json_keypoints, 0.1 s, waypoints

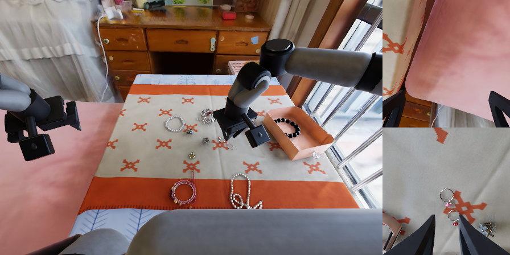R 403 -59 43, 1 -1 -100, -43 91 -1, 25. L 362 400 106, 23 10 -97, -43 90 -1, 89. Base. Camera 65 61 438, 69 -1 -73, -1 -100 0
{"right": {"points": [402.0, -57.5, 163.4, 412.4, -79.4, 43.7, 393.3, -38.8, 43.0]}, "left": {"points": [334.2, 387.7, 221.9, 338.0, 449.0, 105.2, 385.0, 350.5, 106.1]}, "base": [0.0, 0.0, 0.000]}

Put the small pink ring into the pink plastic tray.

{"right": {"points": [401.5, -57.4, 134.4, 412.3, -79.0, 14.7, 393.2, -37.7, 14.1]}, "left": {"points": [333.4, 388.0, 222.0, 337.5, 448.8, 105.2, 384.6, 350.4, 106.5]}, "base": [-0.3, 0.2, 0.000]}
